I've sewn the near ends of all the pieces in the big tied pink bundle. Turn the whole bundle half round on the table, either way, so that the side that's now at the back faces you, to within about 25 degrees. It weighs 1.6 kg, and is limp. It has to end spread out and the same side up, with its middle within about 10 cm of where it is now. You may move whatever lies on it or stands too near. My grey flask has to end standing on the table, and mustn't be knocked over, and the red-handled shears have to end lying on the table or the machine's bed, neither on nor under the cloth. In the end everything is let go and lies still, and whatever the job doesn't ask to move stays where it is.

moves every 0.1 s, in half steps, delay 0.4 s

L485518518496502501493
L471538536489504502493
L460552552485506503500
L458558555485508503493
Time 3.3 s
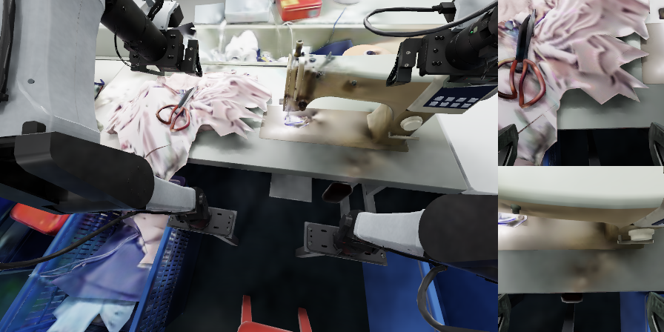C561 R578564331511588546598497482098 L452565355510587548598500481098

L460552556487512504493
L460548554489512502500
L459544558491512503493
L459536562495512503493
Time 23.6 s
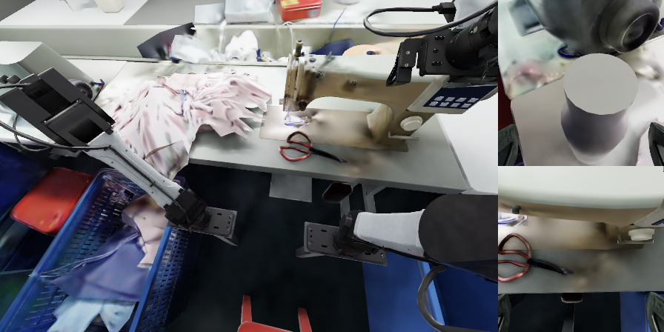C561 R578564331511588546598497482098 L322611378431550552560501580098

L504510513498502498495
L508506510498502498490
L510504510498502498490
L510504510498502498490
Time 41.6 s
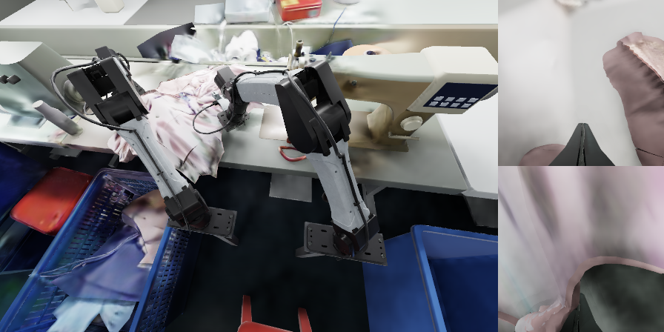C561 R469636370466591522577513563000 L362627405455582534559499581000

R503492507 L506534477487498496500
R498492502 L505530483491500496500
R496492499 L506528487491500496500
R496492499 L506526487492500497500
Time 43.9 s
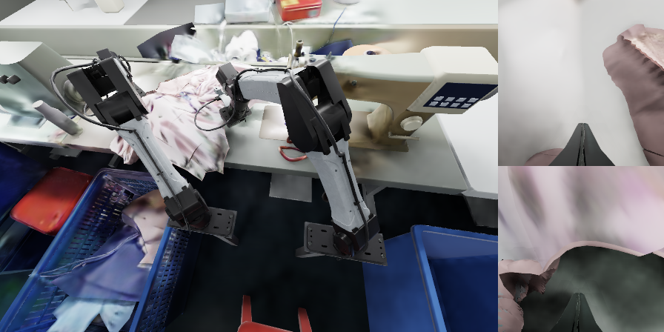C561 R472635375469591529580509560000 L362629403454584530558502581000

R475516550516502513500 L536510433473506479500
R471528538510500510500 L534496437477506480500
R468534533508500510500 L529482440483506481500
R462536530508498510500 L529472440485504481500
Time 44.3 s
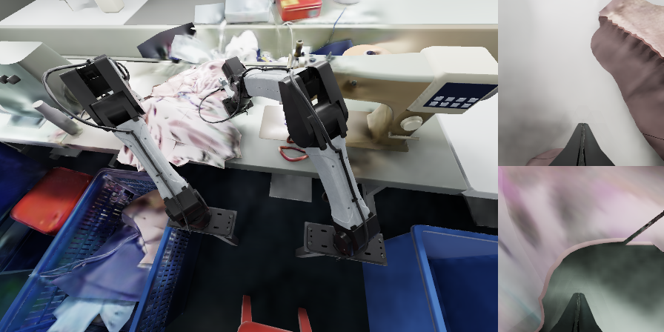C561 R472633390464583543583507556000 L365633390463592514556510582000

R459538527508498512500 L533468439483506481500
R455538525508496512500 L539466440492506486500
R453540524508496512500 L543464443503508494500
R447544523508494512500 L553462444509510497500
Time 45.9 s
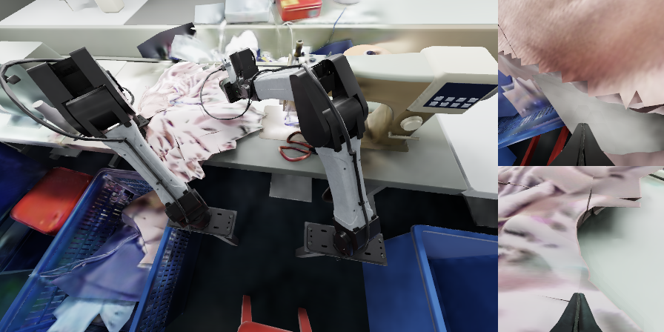C561 R471614398453558567584506555000 L384634354488598485561519577000

R463494378476476463500 L487480538513504504500
R479506403481482468500 L487480536511504506500
R485518422483486473500 L488484530511502506500
R497538447486492477500 L497496518506502501500
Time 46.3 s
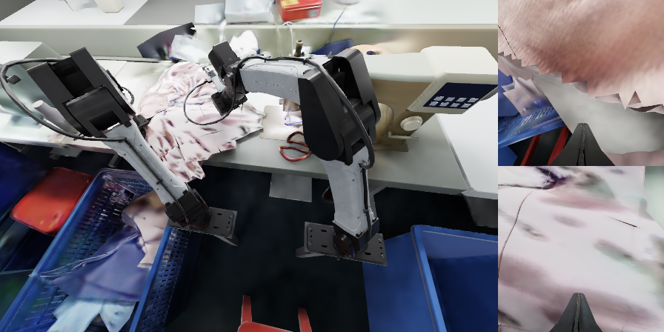C561 R467614375460580545579505562000 L384634354488598485562519576000

R502548466489494482500
R507558473489496484500 L499502496
R508558475489496484500 L499502494
R509558473489496484500 L499502496
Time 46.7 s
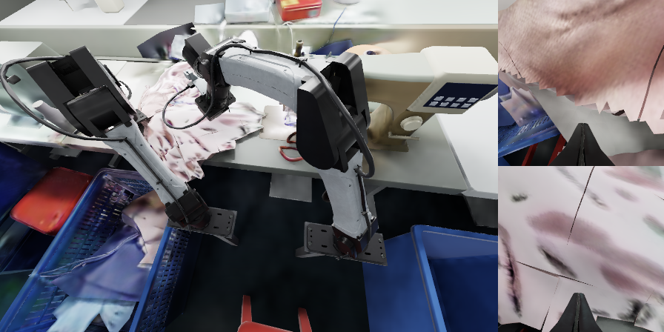C561 R462607360467588533572501569000 L382631359485598491562516576000

R509558473489496484500 L499502496
R507552475488496486500 L499502496
R508540479492496488500 L499500496
R506526487495498493500
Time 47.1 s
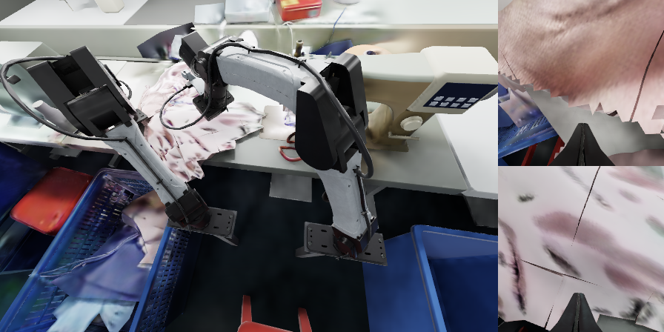C561 R461606359467589533571500570000 L383631359486599492563515576000

R505512493
R502504498
hold
hold
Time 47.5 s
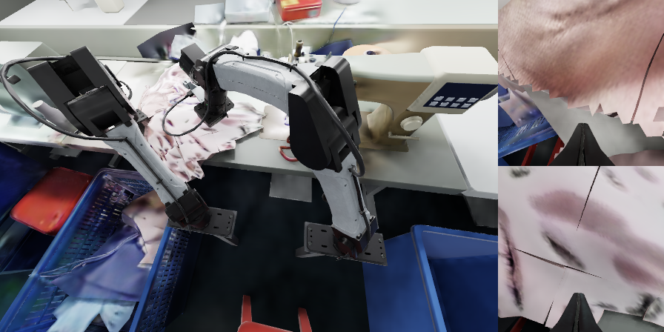C561 R461612356472592529570499571000 L383631359486599491563516576000

R482508497494490509500
R464516496489478518500
R448536495481466529500
R437550491475458536500
R450566495479470529500
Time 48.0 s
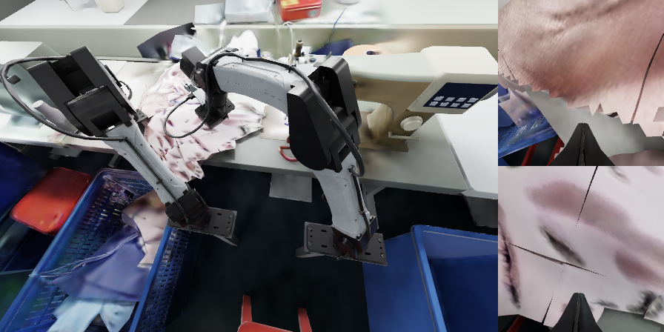C561 R462613356473592528570499571000 L383631359486599491563516576000

R468576496483482517500
R480576497486490508500
R489576496487494504500
R491568506491498505500
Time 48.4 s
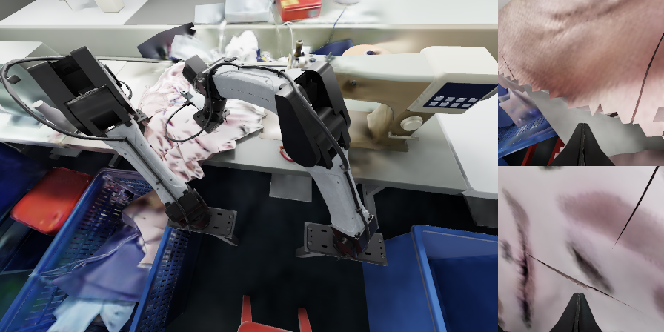C561 R454620355460590517559511580000 L383631359486599491563516576000

R491562515495500505500
R505564519494502501500 L530498479503498496500
R516564523495504495500 L560496458507498493500
R525566529495506493500 L590490441508498487500
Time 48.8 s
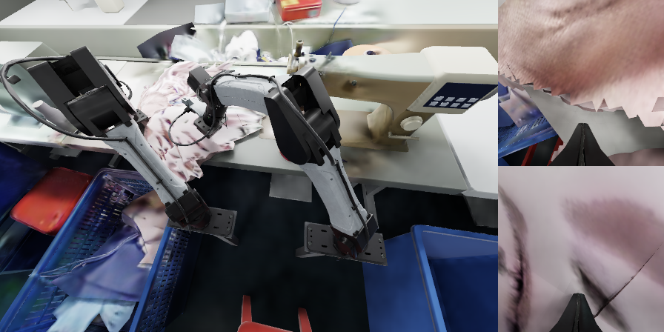C561 R450627356454588512553516583000 L383631359486599491563516576000

R530566536497508491500 L617494425504500478500
R532566546502512490500 L637508435501506470500
R535568557504514489500 L656522444499514461500
R531570566508516489500 L676532456500522455500
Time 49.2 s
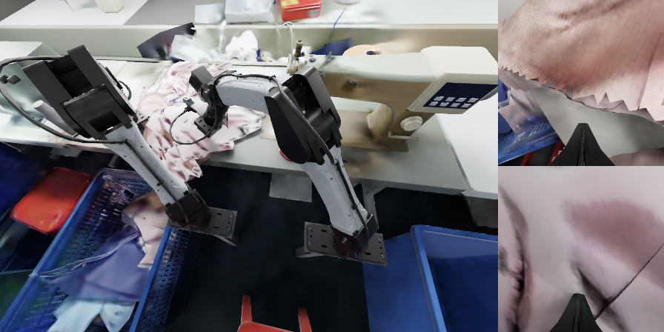C561 R450627356451587510552519583000 L382629358480598497560515579000

R525572567510516490500 L693540467501524449500
R518574568512514490500 L699540478504528446500
R510578559510512492500 L695536488506526442500
R498580544507506495500 L684524502510524445500
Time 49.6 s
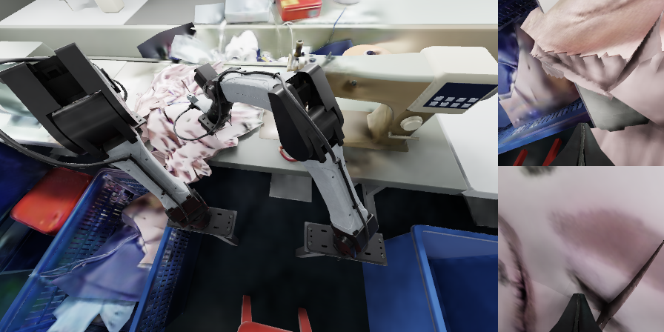C561 R453626359451586510553521582000 L388623348475597501555514582000

R492584533503504496500 L673516508513522449500
R488588530500502498500 L668514514513524451500
R487590526498500500500 L669510520513532449500
R485590528498500500500 L662508527511534451500
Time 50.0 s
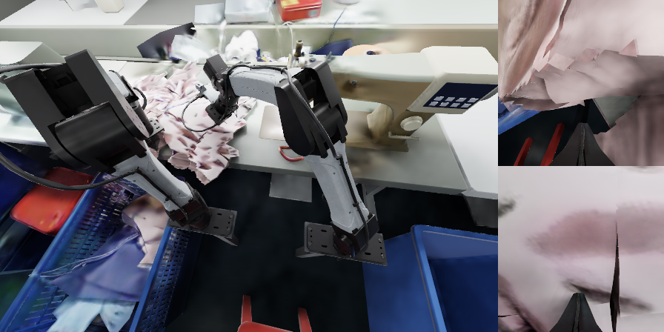C561 R458625372453585525561510578000 L406626342484599500565510576000

R485592530498500502500 L658506526509532449500
R487594530498500502500 L659504530509536449500
R500500500500500500500 L500500500500500500500
R500500500500500500500 L500500500500500500500
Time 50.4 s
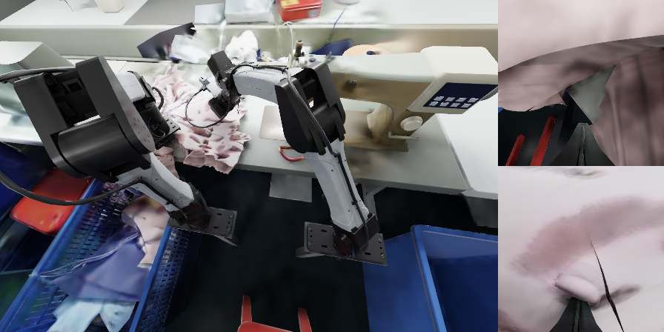C561 R460624383453580537565503576000 L421627344493600504570502571000

R498504477
R494504479 L508500501
R496506477 L506500501
R493504481 L506500501
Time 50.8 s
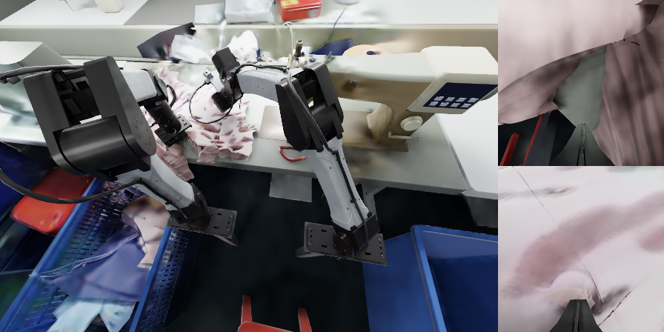C561 R462624390454577545569499572000 L430627346499600505574497568000

R493504481496496501500 L504500501
R491504480496496501500 L504500501
R491504480494496501500 L504500501
R491504482496496501500 L504500501
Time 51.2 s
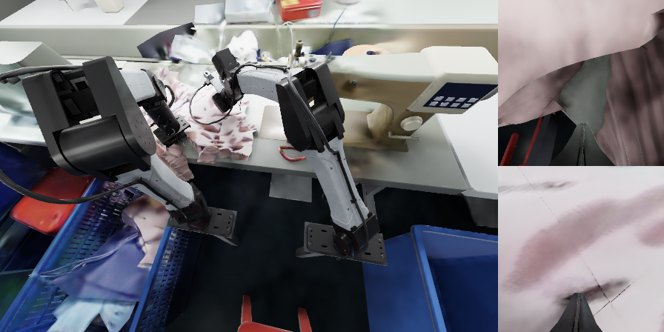C561 R462624390455577546569498572000 L429627346498600505573498568000

R491502484
R490502486
R490502488
R490502490
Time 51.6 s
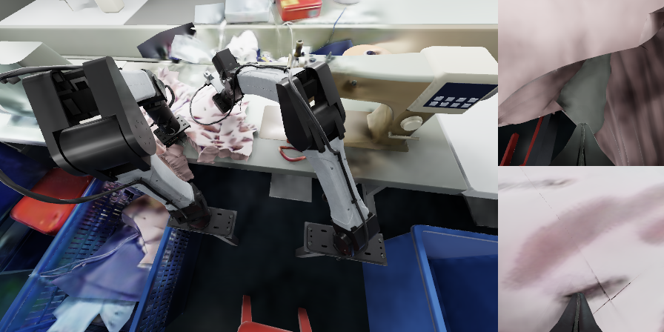C561 R463624390455577546569498572000 L429627346498600505574498568000

R489502492
R491500492
R491500492
R491500492
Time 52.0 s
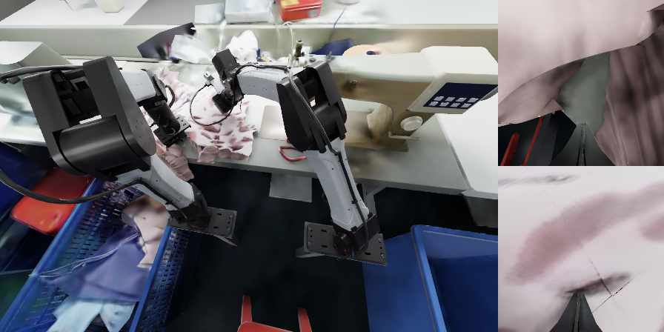C561 R463624389456577545569498572000 L429627346498600505574498567000

R491500492
R491500492
R493500495
R493500495
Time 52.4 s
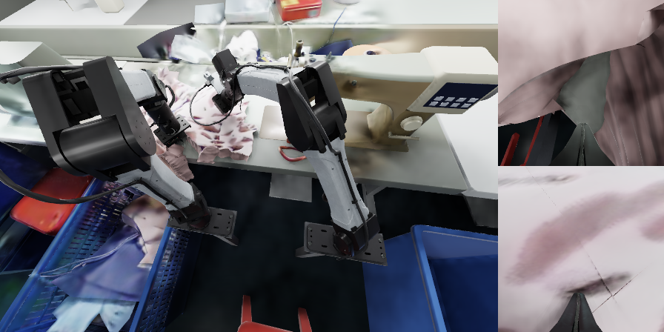C561 R463624389456577545569498572000 L429627346498600505574498567000

R493500495
R493500495
R493500495
R493500495
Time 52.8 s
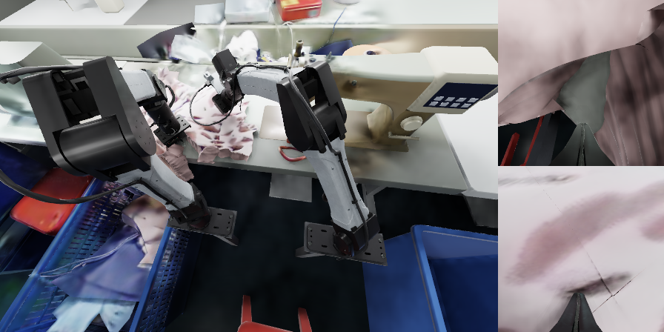C561 R463624389456577545569498572000 L429627346498600505574498567000

R493500495
R492500497
R492500497
R492500497
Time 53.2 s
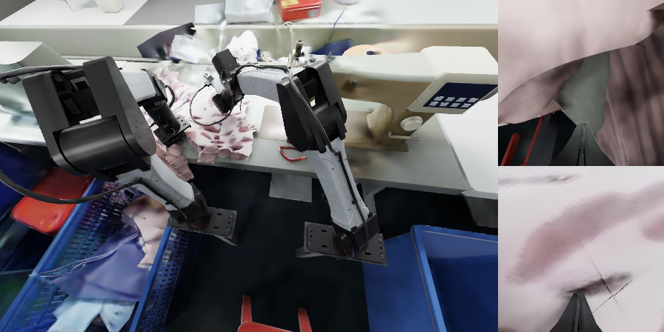C561 R463624389455577545569498572000 L429627346498600505574498567000

R492500497
R492500497
R492500497
R494500497
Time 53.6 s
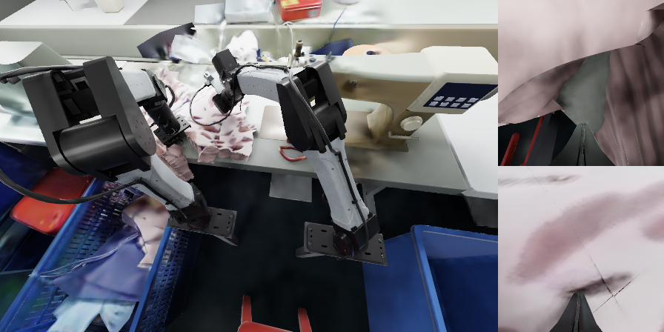C561 R463624389455577545569498572000 L429627346498600505574498567000

R494500497
R500464488
R505426481
R528392456498506500514 L522500516500494500500
R553362455506516501509 L543498532500486500500
R589346455512530500517 L564498554500476500500
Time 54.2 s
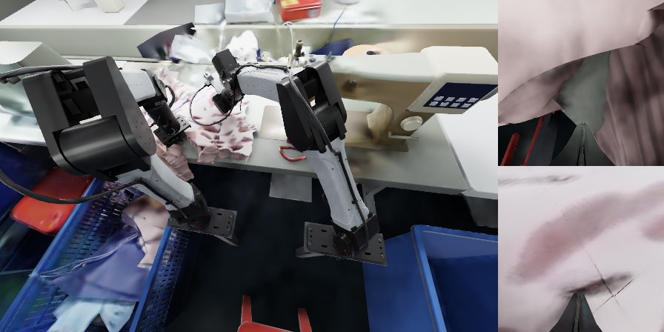C561 R463624388455578544569498572000 L429627346498600505574498567000

R616338462516540499510 L582496576503468496500
R628356454515544495521 L593496596508464491500
R632376452516546491515 L595496604510460490500
R638394453518542491528 L589496607510458490500
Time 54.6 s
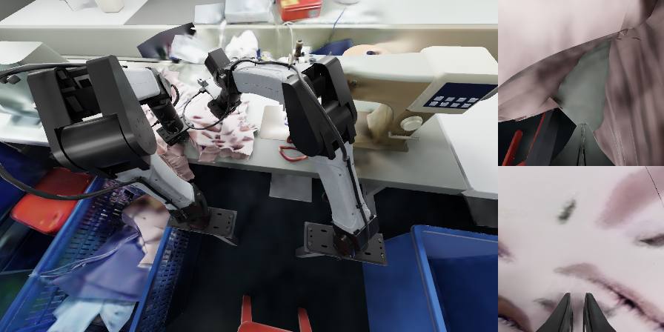C561 R463618371456584531565506576013 L432627347495600502573502568000

R640400454521536494522 L580496608510458490500
R643404452523532494531 L568496610510458492500
R645406451523530494521 L561496612507458493500
R635414461523528494524 L549496610507460495500
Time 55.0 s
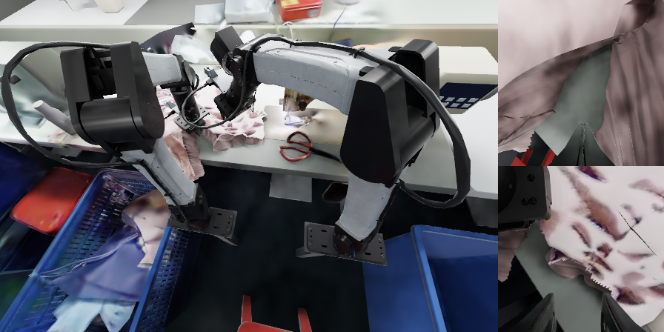C561 R477601352460587530571509570040 L444627359493600500563504577000

R623424471523526494515 L542498607509462495500
R605438494521528494514 L527496554509472495500
R592450508522526492508 L516494499507480497500
R570460529522526492500 L522474455504488499500
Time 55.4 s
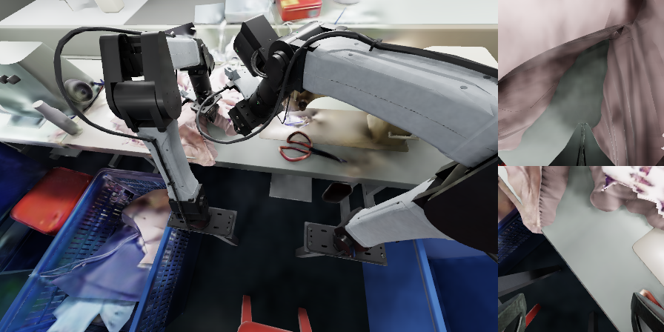C561 R493591333463588531574508566080 L454626374495600499550503587000

R558468541522524492500 L533452431502492498500
R550472550522524492500 L541422428
R550472550522524492500 L547408439
R550472550522524492500 L536402468505496495500
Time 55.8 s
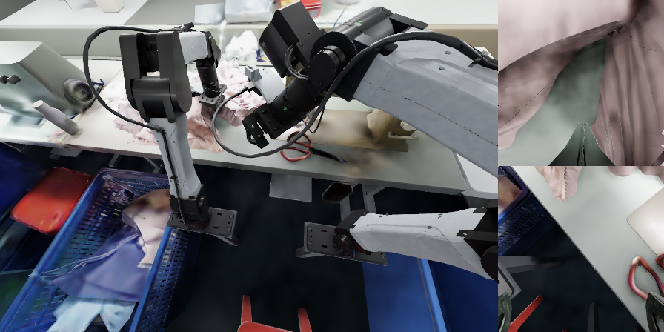C561 R503585323463587532575508565097 L458626382496600503539499592000

R550472550522524492500 L513396498511492496500
R541474542519520493500 L501402508513492496500
R529476532517514495500 L499414508513492498500
R518482524513510494500 L499442508511494498500
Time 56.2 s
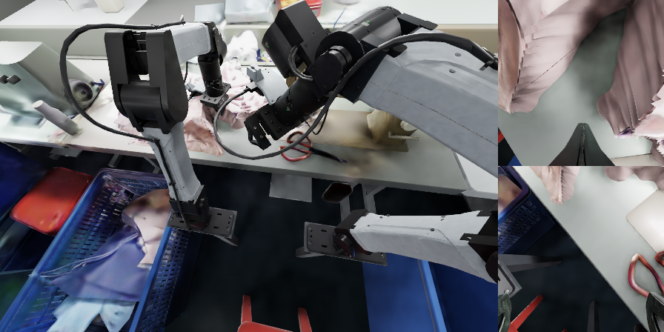C561 R504584323463587532576508565098 L464616371496600498540503591000

R511486516509506495500 L499464508511494498500
R504488511506504499500 L497478506508494499500
R501490506 L498480502508494499500
R500494502 L498482502508494499500
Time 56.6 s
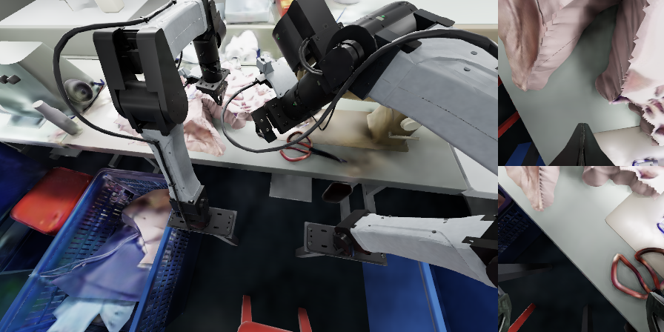C561 R508583326467586539580504560098 L465604370496600499540502592000

R498496500 L498482502506494499500
L498482502506496499500
L497488504506496499500
L498492502
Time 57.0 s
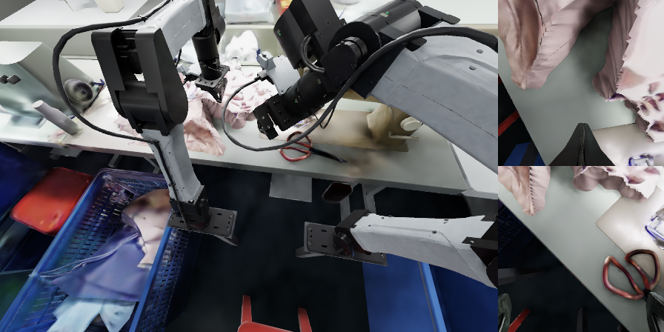C561 R510582328470585543582500557098 L465602371496600500539501592000

L498496502
hold
hold
hold
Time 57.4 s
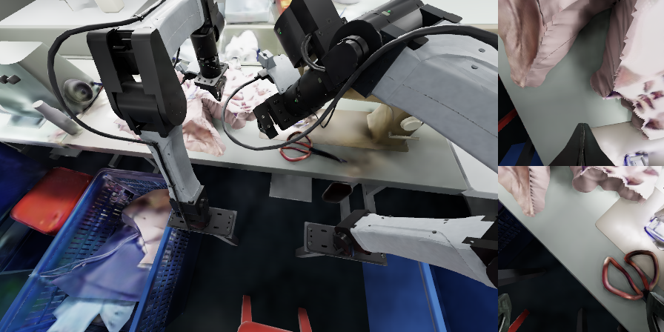C561 R510581328470585543582499557098 L465600371497600503538498593000

L485488493503512505514
L470472485509524508512
L446446474520542516530
L421432464526556523521
L410426460529566530532
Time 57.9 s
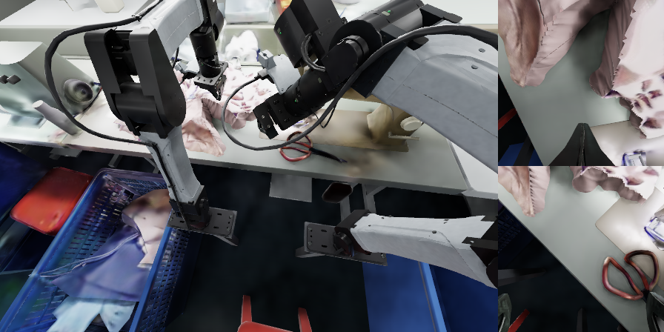C561 R510581328470585544582499557098 L465599371497600504537498593002

L408430459527572533522
L410434460524576535532
L411438462522578536523
L423448466516572533525
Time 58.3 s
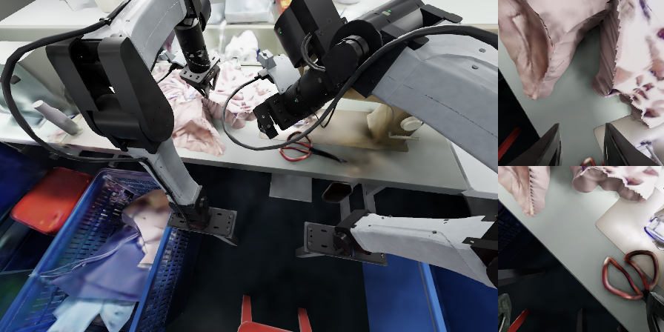C561 R510581328470585544582499557098 L458589367494598518552487584039

L440458471513568531515
L461478481506558523513
L476490488503548517507
L491504496500534510500
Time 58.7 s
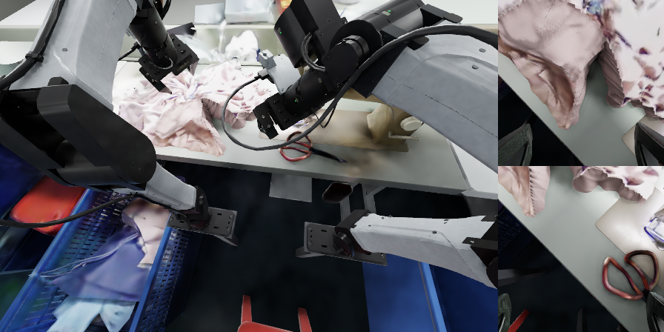C561 R510581328470585544582499557098 L445575361489592538574482564077

L498510502497524504500
L501516504496516501500
L501516504496510501500
L501516504496508499500
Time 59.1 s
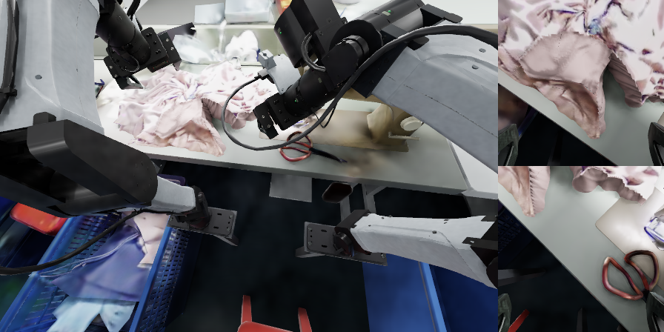C561 R510581328470585544582499557098 L436566356488586549590489541098

L499516504496506499500
L499514504
L499510504
L500508502
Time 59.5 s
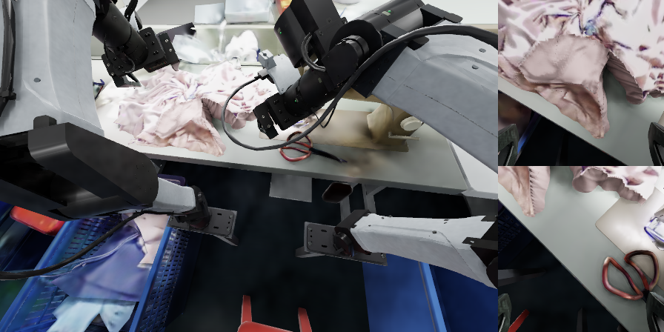C561 R510581328470585544582499557098 L436566356489586550593491535098

L500506502
L500506502
L498504502
hold
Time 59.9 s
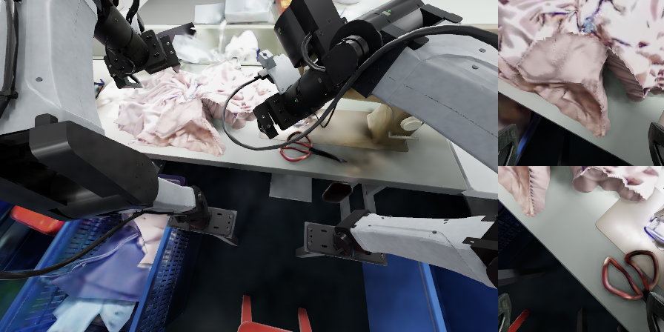C561 R510581328470585544582499557098 L436567356491586550594491533098

hold
hold
hold
hold
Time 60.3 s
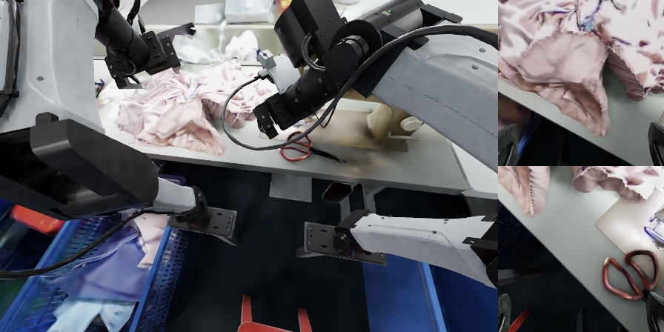C561 R510581328470585544582499557098 L436568356491586549594491533098

hold
hold
hold
hold
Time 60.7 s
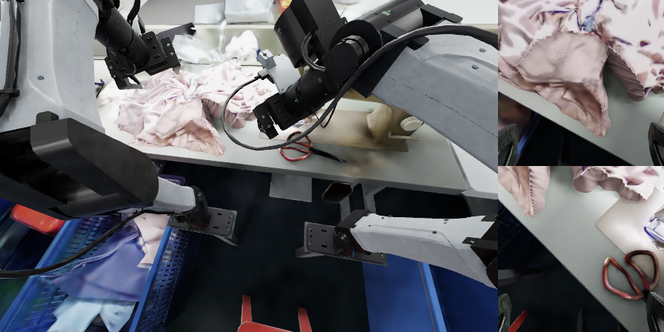C561 R510581328470585544582499557098 L436568356491587549594491533098

hold
hold
hold
hold
